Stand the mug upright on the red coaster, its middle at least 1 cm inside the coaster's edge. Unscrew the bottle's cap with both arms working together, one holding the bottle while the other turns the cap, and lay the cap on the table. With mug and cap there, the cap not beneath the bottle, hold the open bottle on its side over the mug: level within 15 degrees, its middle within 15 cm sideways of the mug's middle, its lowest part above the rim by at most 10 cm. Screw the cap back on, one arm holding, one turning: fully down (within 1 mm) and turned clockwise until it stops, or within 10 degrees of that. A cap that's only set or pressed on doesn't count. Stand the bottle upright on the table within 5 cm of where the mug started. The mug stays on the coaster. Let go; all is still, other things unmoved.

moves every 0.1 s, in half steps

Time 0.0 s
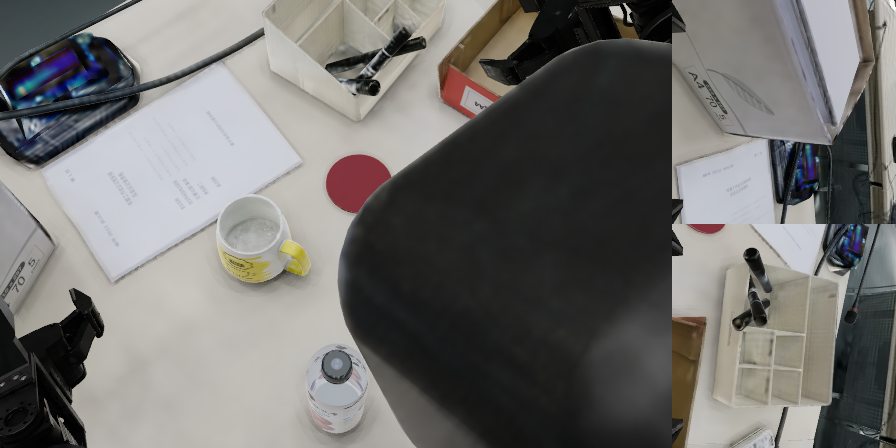C565 R548707413431561540549499587108e609662308 L418700316459554574587499549107e488670205

R478500476498494496492 L523496490500506500500
R456500452493488492492 L547492481500512500500
R433500429490482490483 L577490468500518500500
R425500417491478488488 L595486462500522500500e495472408
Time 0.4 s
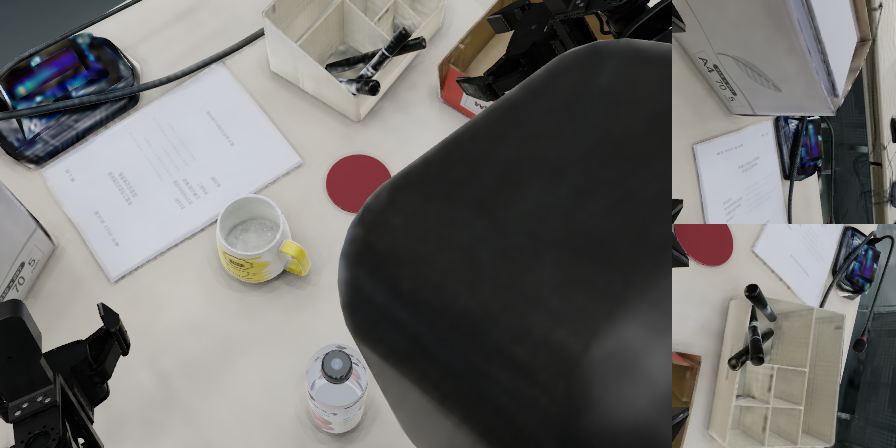C565 R541707404432566532543501590097e610662307 L426698312464553577591500542107e490668199

R420500411490476487481 L606486457498526499500e489462399
R420502411490476487487 L606488453497528500500
R416496413491476488481 L615490455500528500500
R417496411490476487487 L615494455500530500500
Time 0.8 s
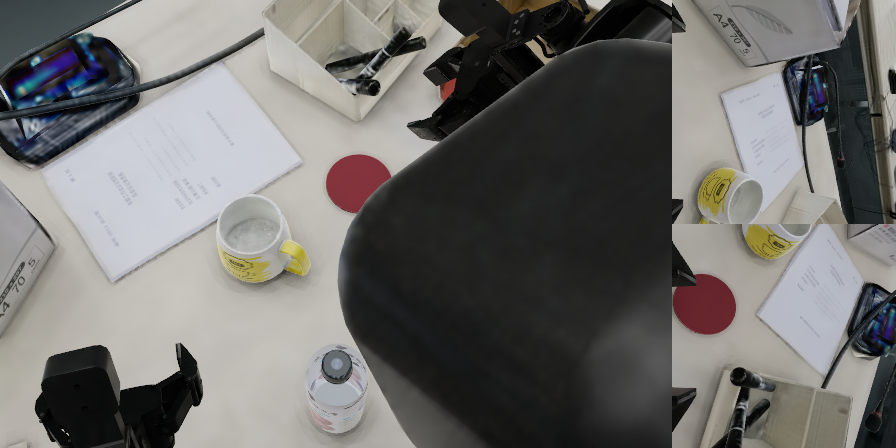C565 R523708384435575514526505596073e608662310 L451694303482553583598500522107e489659178

R414496412490476487481 L615502455501532498500
R414494414491476488487 L614506456504532498500
R416494413491478488483 L617520456505536496500
R417496414491478488488 L616528457507540498500
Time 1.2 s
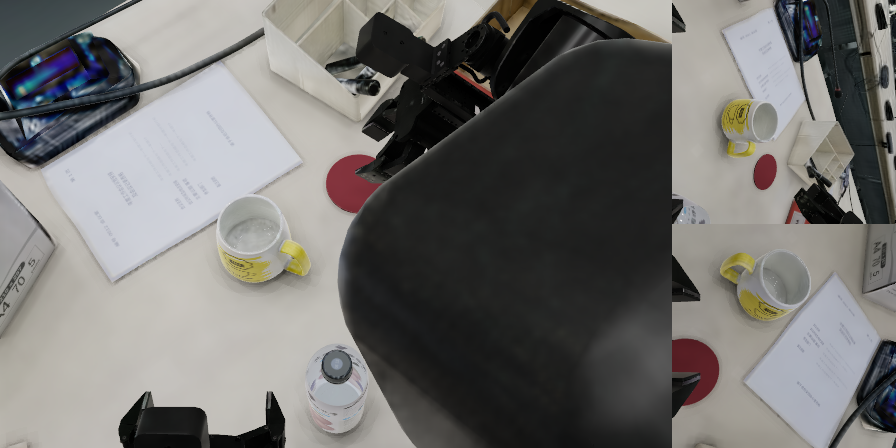C565 R507708366442581498512511599052e600662316 L474694295503548588600500496107e488649165

R412500415493480492486 L610544458510542497500
R410502416495484494491 L609550463512542497500
R415510420496490495494 L589568472514534495500
R417514427 L573576483518528493500
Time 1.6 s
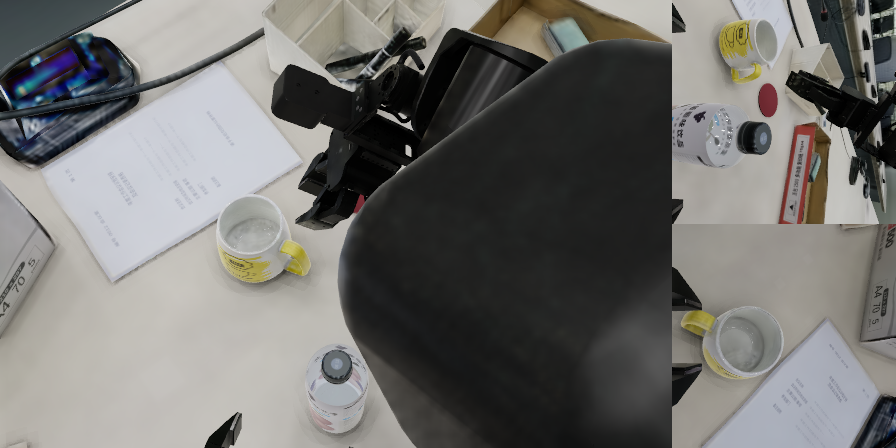C565 R489709349446584491504514599041e588664318 L494704289529537588595500469107e484646163

R435514440 L537572498516514495500
R449512451 L512564507514502495500
R474508478 L502536507507500498500
R492502491 L502516501
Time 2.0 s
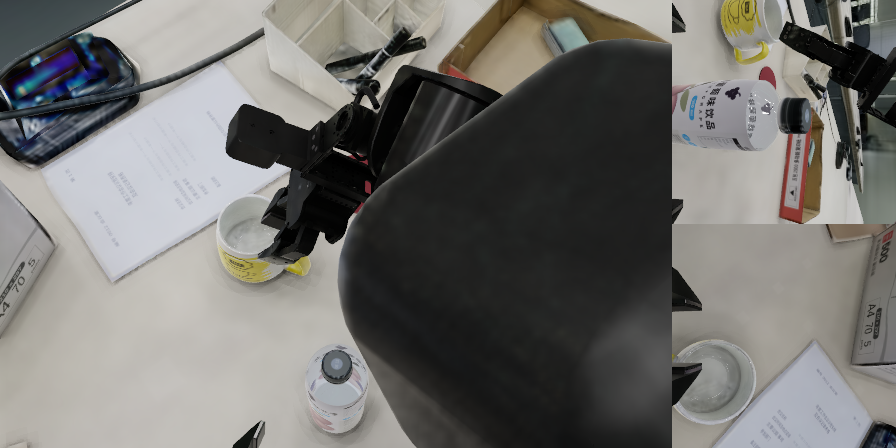C565 R481711341446583490503514599040e580666314 L497714289533529590594500466107e485652168

R502500504
R500500503
hold
R490516503 L506498515
R482532501 L511496531
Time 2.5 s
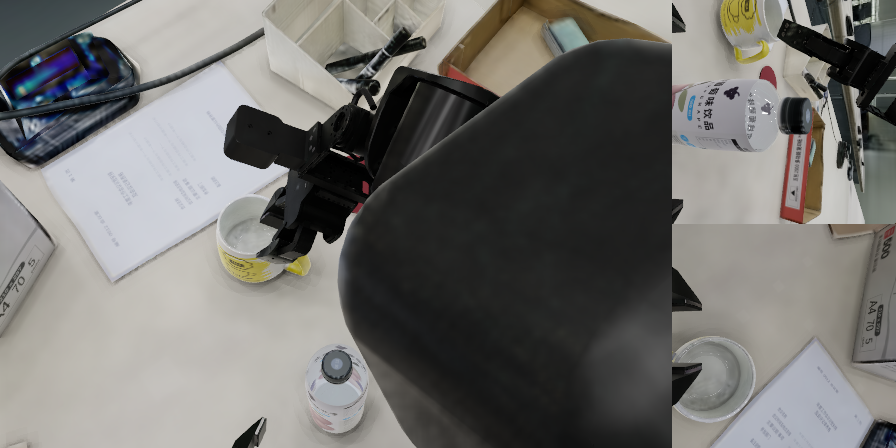C565 R480713342446584490504514599040e579666313 L498714291533530590594500465107e485653170

R472544497 L518500549501500498489
R468550493 L519508557503500500489
R470546493 L518512552502500501486
R475540493e481496505 L514512544500500500491
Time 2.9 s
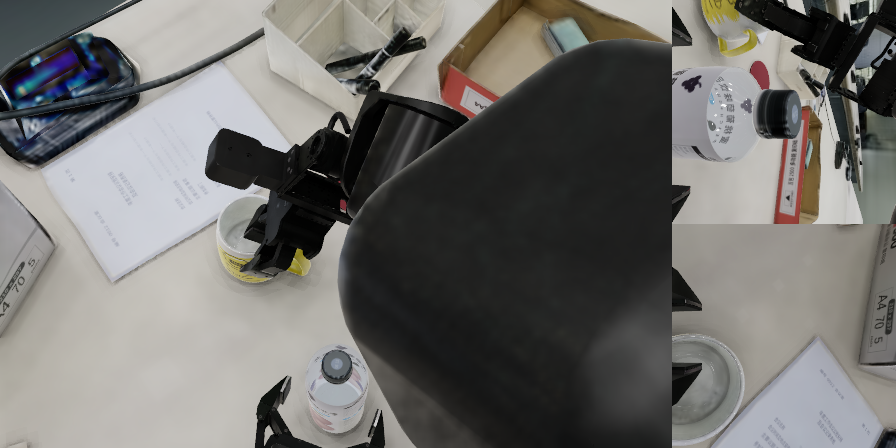C565 R474723341446584490504514599040e574667311 L502716301533529590594500465094e488658176

R484524498498500499460e489494514 L508508526500500500460
R494510501498498499460 L502504514500500500460
R496504502500500500473 L499502504500500500460
R498502499500500500492 L502502501500500500460
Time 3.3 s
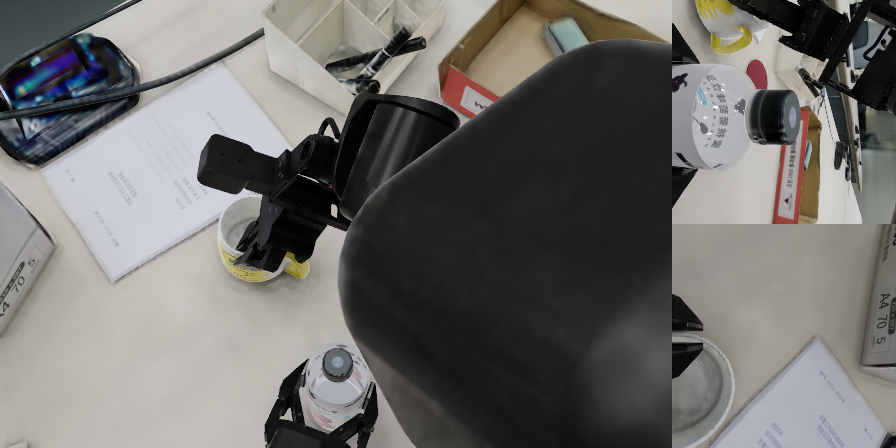C565 R472725341446584490504514599008e573666313 L502716304533528590594500465066e488660179

R501502498500500500492 L500502500498500499460
R501502498500500500492 L500502500498500499460
hold
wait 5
R506480502 L499496502
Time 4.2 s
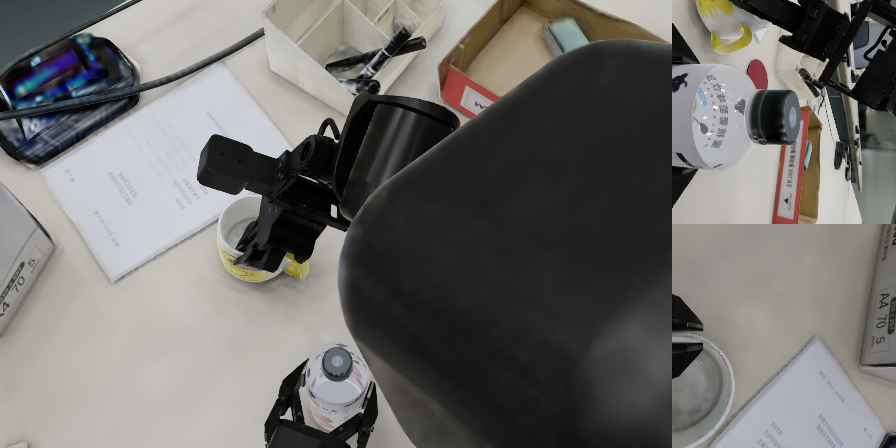C565 R473725341446584490504515599008e574666313 L502716304534529590594500465066e488660179

R511456506 L496492505
R536454535 L497486508
R561464562 L494480511
R588484580 L493474512
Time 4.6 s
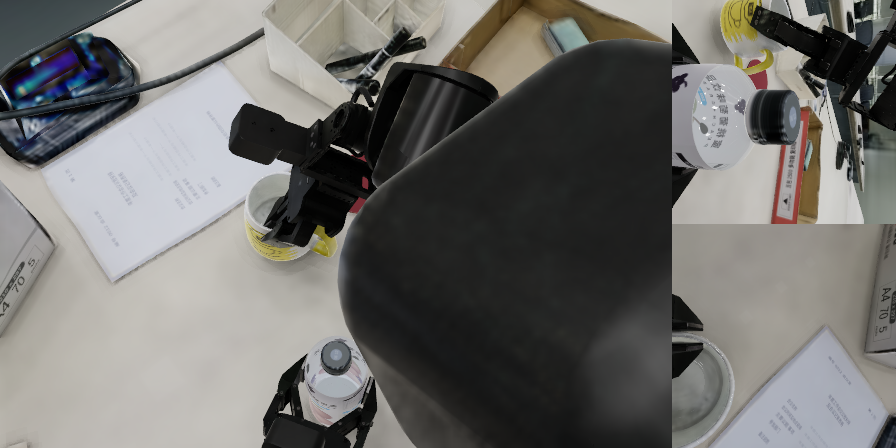C565 R483719348447584489504515599008e582664317 L502715305534530589594499465066e488660179

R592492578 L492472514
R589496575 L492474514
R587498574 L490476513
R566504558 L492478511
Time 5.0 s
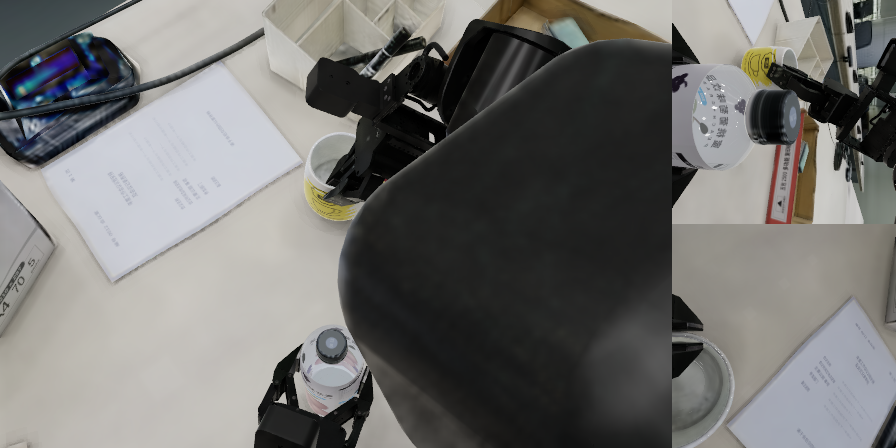C565 R501719362447584489503515599008e596661322 L501711307534530589594499465066e488660179

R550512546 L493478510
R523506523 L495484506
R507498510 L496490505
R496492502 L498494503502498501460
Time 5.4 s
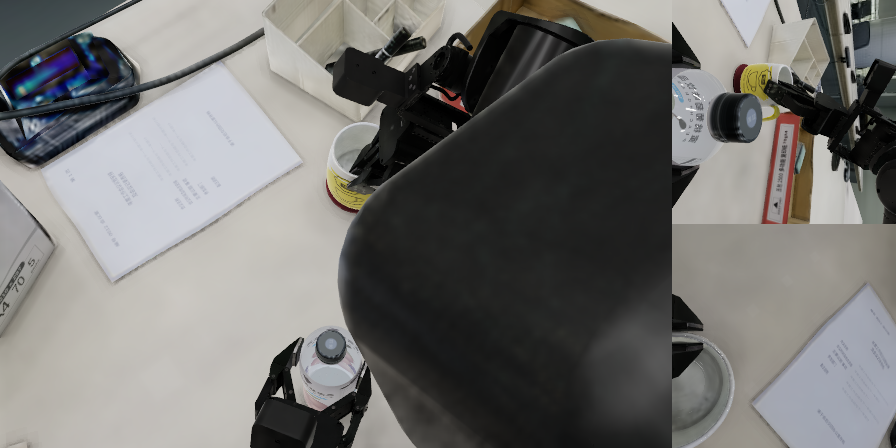C565 R507722366447584490504515599008e599659322 L500709308534529590594499465067e488660179

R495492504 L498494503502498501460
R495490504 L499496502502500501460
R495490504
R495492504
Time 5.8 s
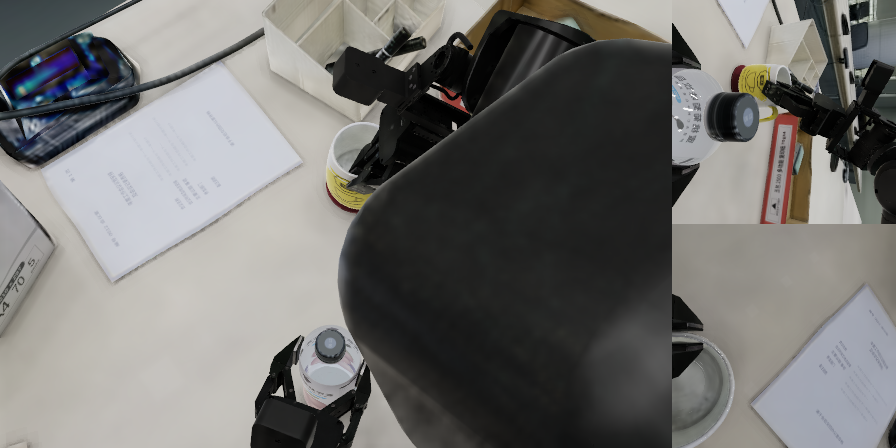C565 R506721366447584490504515599008e599659322 L500709308533529590594500465065e488660179

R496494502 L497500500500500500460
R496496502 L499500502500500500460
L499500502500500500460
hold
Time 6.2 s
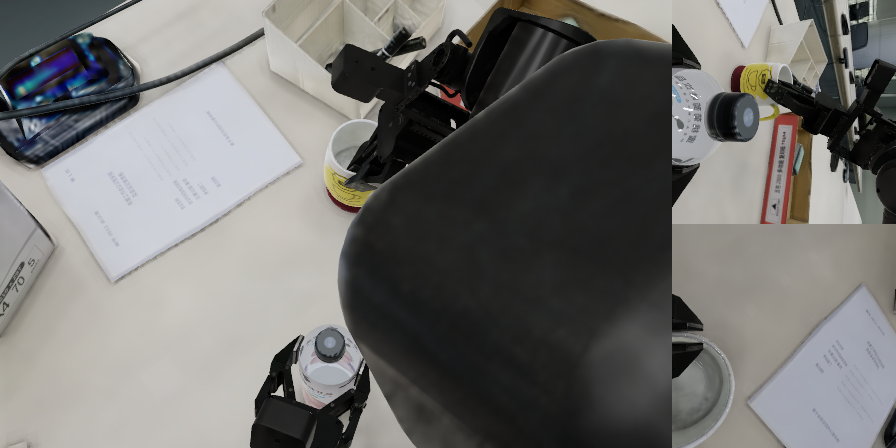C565 R506720366446584490504514599008e599659323 L500709309533529590594500465065e488660179

hold
hold
R500508500 L500500500500500500523
R500516500 L500500500500500500523
R501518498 L500500500500500500519
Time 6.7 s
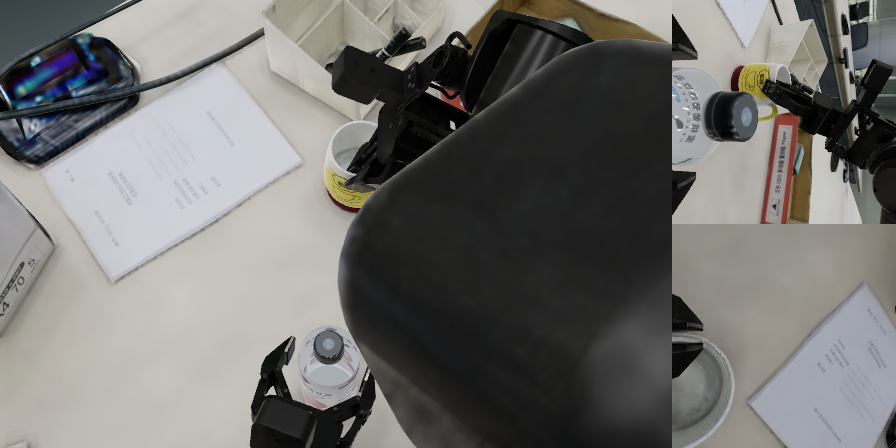C565 R506722367446584490504514599008e599660322 L500709309533529590594500465083e488660179

R501520498 L500500500500500500506
R501516498 L502514501
R501512496 L502526501
R500506497500500500528 L505532504
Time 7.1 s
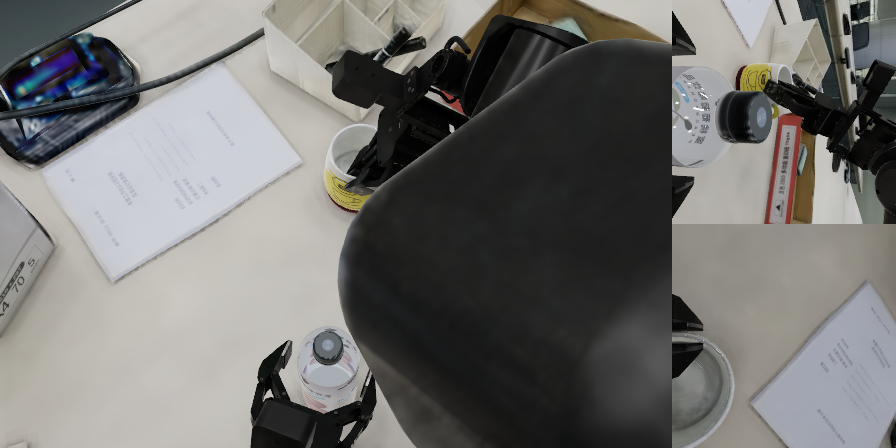C565 R506724367446583490503514599011e599660322 L500713309533529590594500465086e488661181

R500506497500500500528 L504532505
R502506497500500497522 L502522504500500500460
R504508498500500497506 L500512503502500501460
R502504497 L503502502502500501460
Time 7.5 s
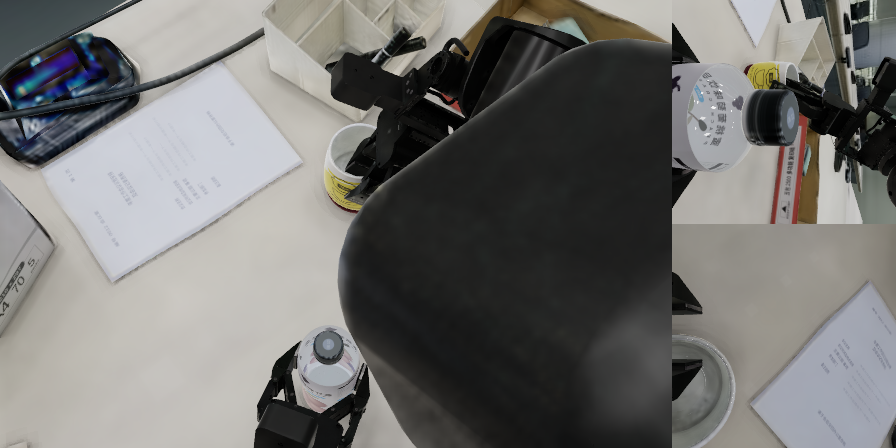C565 R506724366446584490503514599035e598660322 L500716309533528590594500465066e488662183

R501502498 L502502501500500500460
L503502500500500500460
L503500500500500500460
R510486500 L499492504
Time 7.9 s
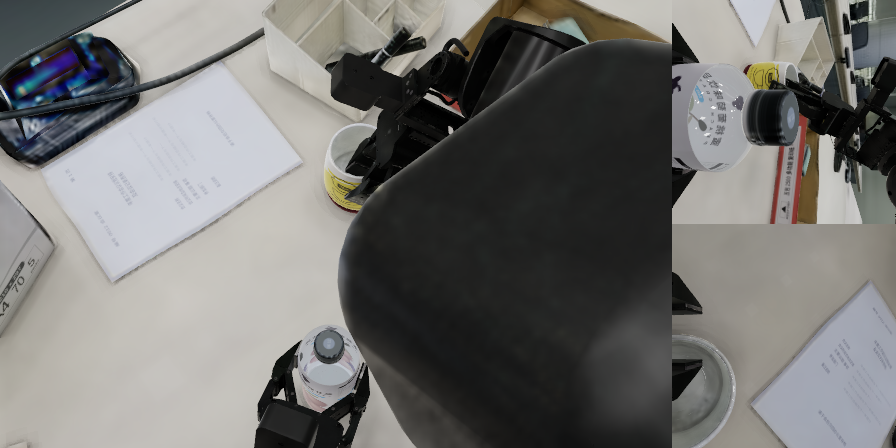C565 R506724366447584490503514599035e599660322 L500716309533529590594500465066e488662183

R519472502 L496484509
R528456509 L493472515
R534450508 L490464520
R531454509 L490464520
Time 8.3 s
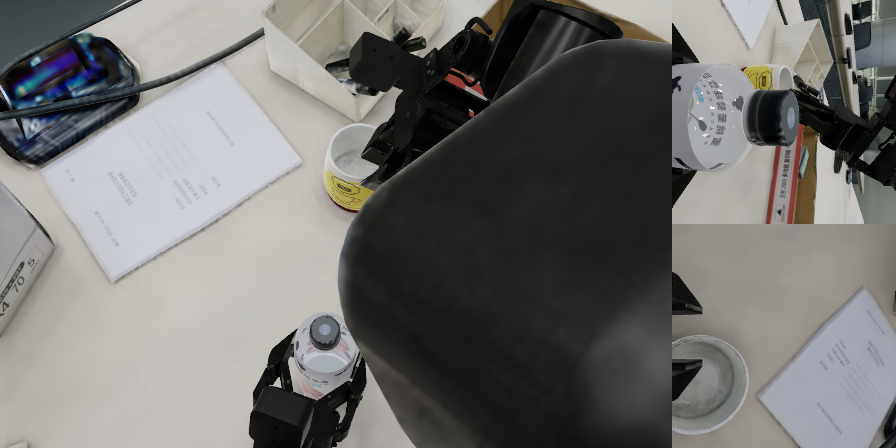C565 R511717367447584490503514599035e603658323 L499713311533530590594500465066e487662183

R526462505 L491468516
R515478504 L496480509
R506492502 L498488506
L499494502
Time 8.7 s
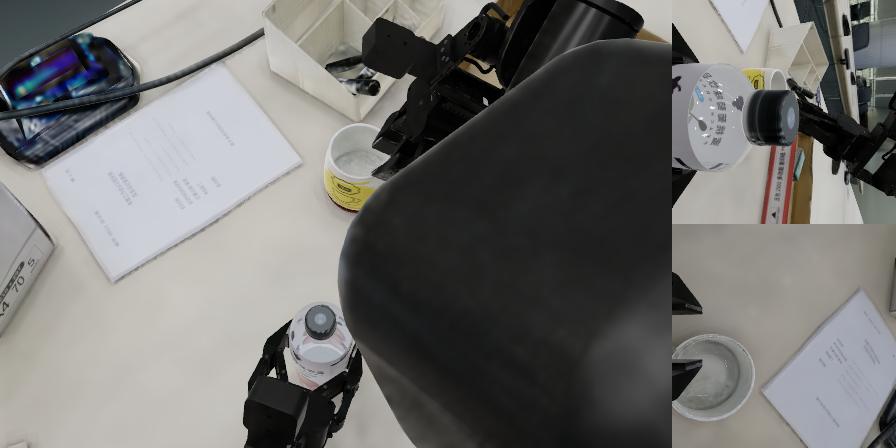C565 R514712368447584490503514599035e606656324 L498710313533529590594500465066e487662183

L499494502
L499494502
L500494503
L500496503
L500496500
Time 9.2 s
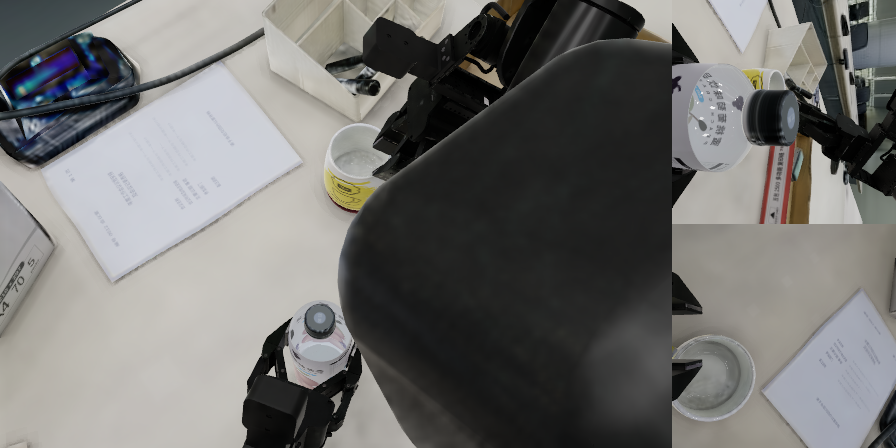C565 R514712368447584490503514599035e607656324 L498709314533529590594500465066e487662183

hold
hold
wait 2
R494482491506492502500 L493502522500496510490
R489462482513484503500 L485502546501492518490
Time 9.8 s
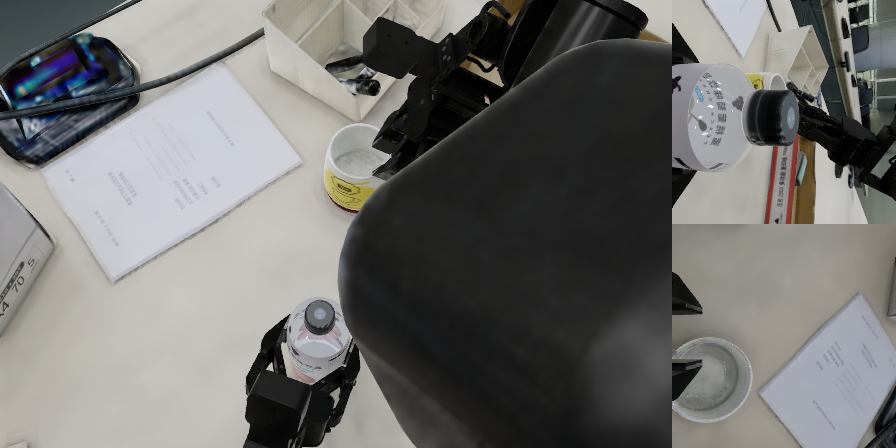C565 R514710367446584490502513599035e607656324 L497710315531530590594503466066e487663184

R483442472520474503507 L479498574502488527490
R479430464522468504507 L474502586500484533490
R476416459526464505509 L473498598502484537490
R473406457531460506506 L470498605504484538490e483524588
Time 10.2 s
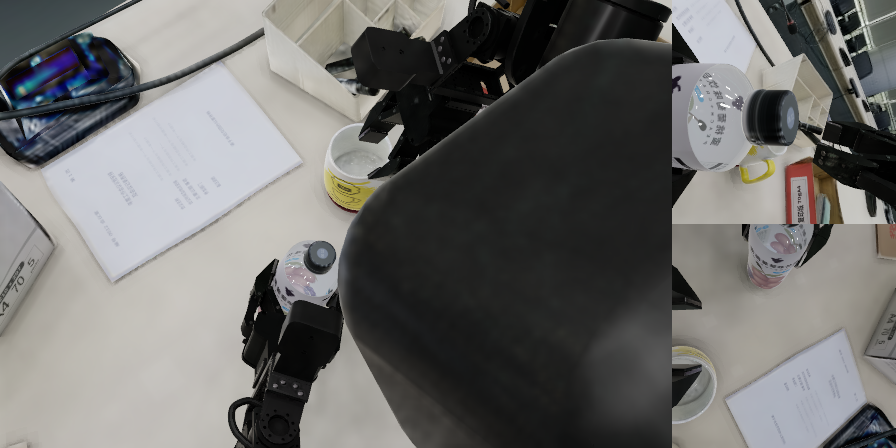C565 R509694359446584492477495597043e612650329 L491711334511535593593529478066e489668198

R472416458529462505507 L471498601502484537490e475520592
R472428464525468504500 L474498596502486537490
R466466472515480504500 L482496579503488530490
R459500478509490502500 L484500563500490523490
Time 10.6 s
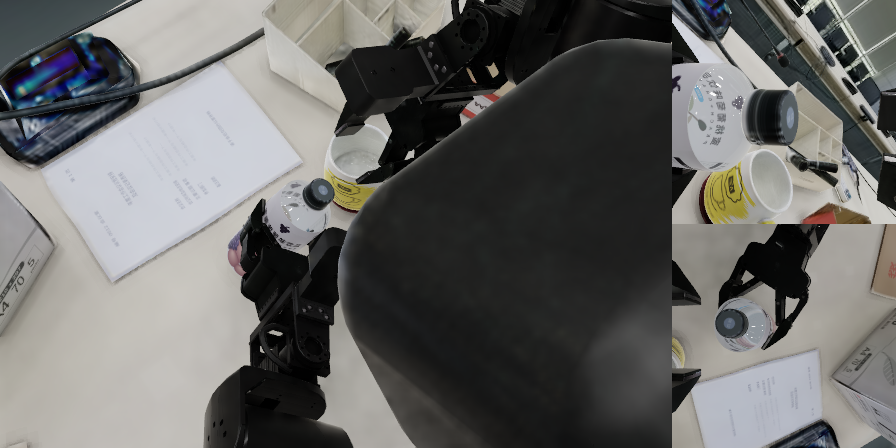C565 R505683353446584494460481590049e613645335 L486711350494535594586549487066e487671214

R473510487 L491500536500496513490e478500539
R490502497 L497498513e473498515
R496500505
R498500503
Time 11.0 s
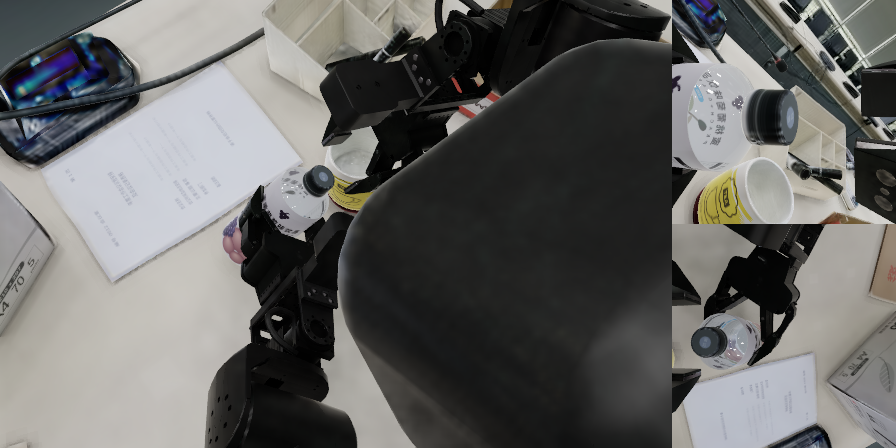C565 R501684351446584494458480589049e610646335 L485711354491534594584553489066e484671218

R498500503
R498500503
hold
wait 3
R487518500
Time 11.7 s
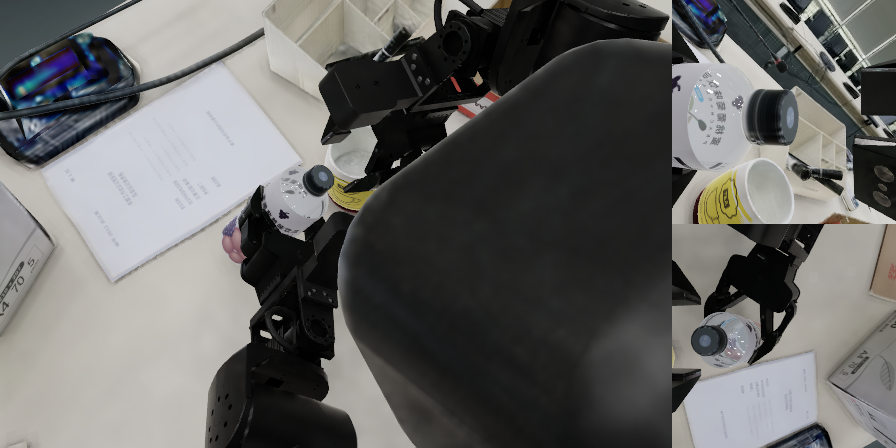C565 R501684352446584494459480589049e610646336 L485711354491534594584553489066e484671218

R474536501
R471544498
R470544500
R481528498498500499460
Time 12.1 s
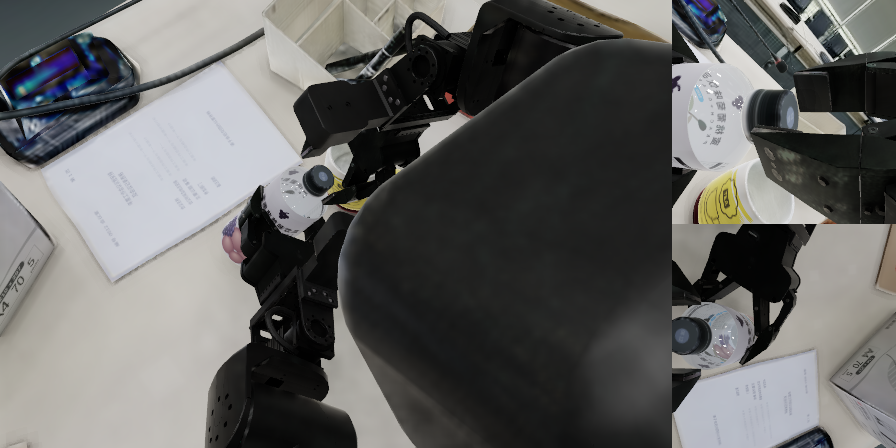C565 R495693352446584494459480589043e605649334 L485711354491534594584553489066e484671218

R492512497498500499460
R497502500500500500462
R500502500500500500470
R500500500500500500470
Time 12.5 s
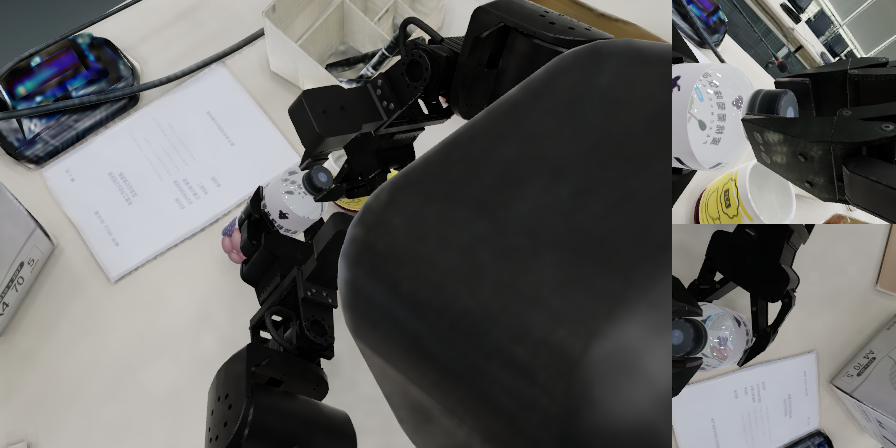C565 R495694352446584494459480589031e604649335 L484711354490534593584553489066e484671218

R500500500500500500470
R500500500509486502490
R500500500519472502490
R502502501530452503490
R502502501540438503490
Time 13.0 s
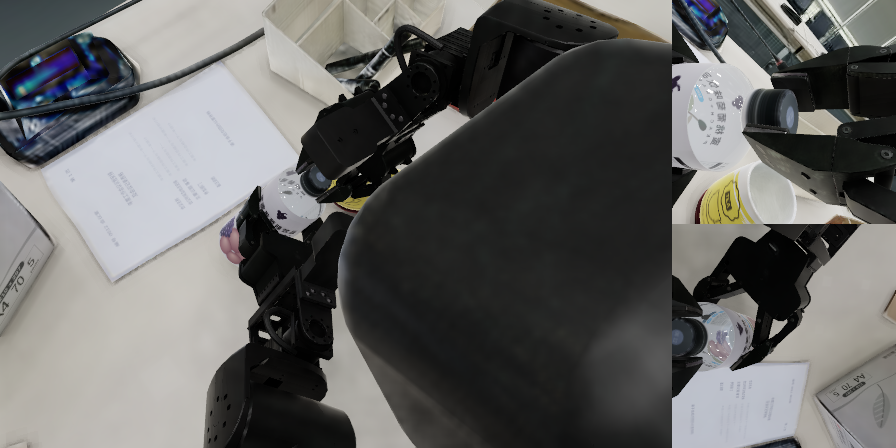C565 R494694352445584494438465570031e608645338 L484711354490534593584554489066e484671218

R504502501543434503490 L504500501
R504502501543434503490 L504500501
R503502502542434504490
R502500501540436503490
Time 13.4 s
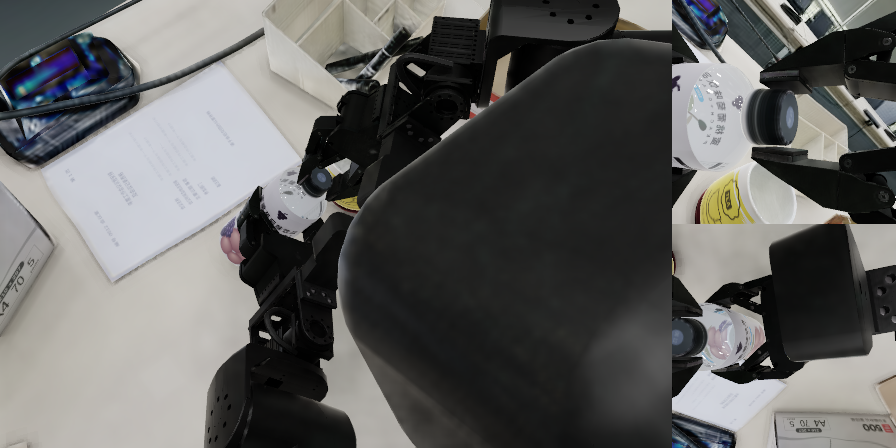C565 R494694351446584494417448519031e610636344 L484711354490534593584554489066e484671218

R503498502540436503490
R503494502542434504490
R505492504542434504490
R503492502542436504490
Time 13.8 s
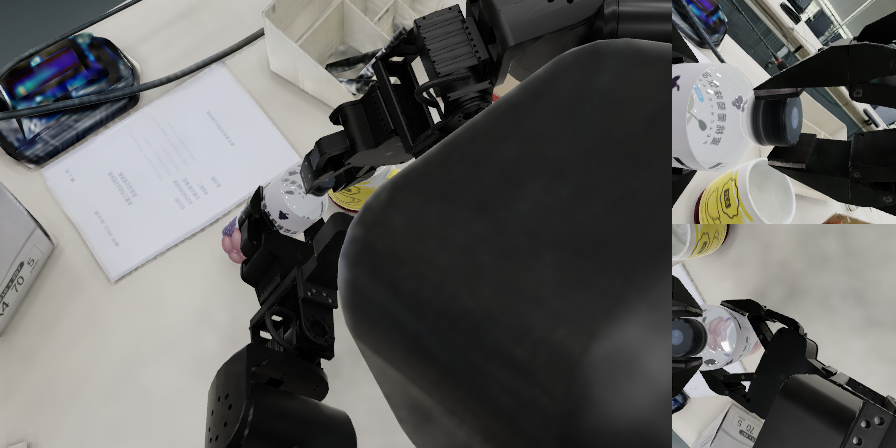C565 R495693351446584494424448461031e607631349 L485711354490534593584553489066e484671218

R503492502542436504490
R503490502542434504490
R503488502533448503490
R503486502523464503490
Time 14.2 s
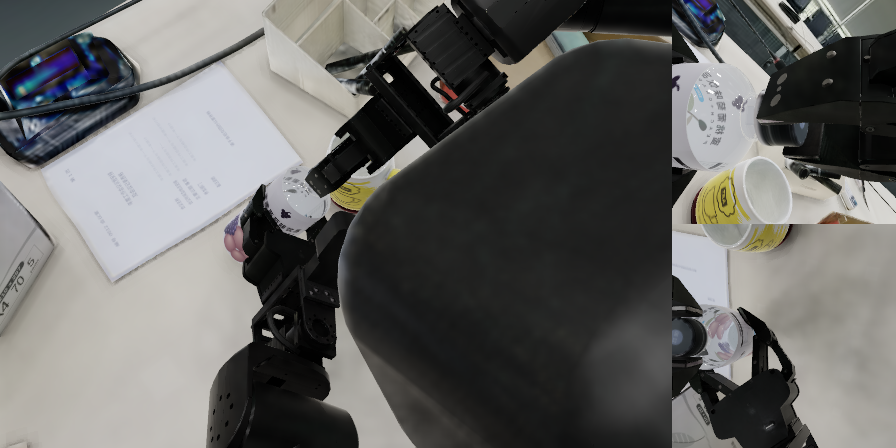C565 R496692351447584494447461424031e604627353 L485711354491534594584553489066e484671219

R502490501513482503490e497500500 L494502498
R500494500504496501490e500506497 L494502498
L497502498
L497502498
